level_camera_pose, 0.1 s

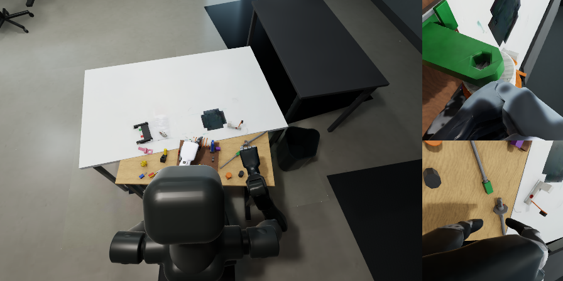R 181 959 441, -1 87 49, -35 -47 81, 28, tips -22 106 164, -24 154 181, -27 98 112, -46 102 113, -63 103 107. L -41 1030 539, 67 47 57, 18 -86 48, 53, tips 47 100 159, 49 175 163, 42 111 102, 62 113 95, 77 117 89. Camera 1125, 1 88 47, 100 -2 0
R545740360499587549465453581028t500500500i500500500m500500500r500500500l500500500 L490758385567547557518414548053t500500500i500500500m500500500r500500500l500500500

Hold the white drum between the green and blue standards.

R545740360499587550465453581033t500501500i500499500 L490758385568547557518415549004i500499500
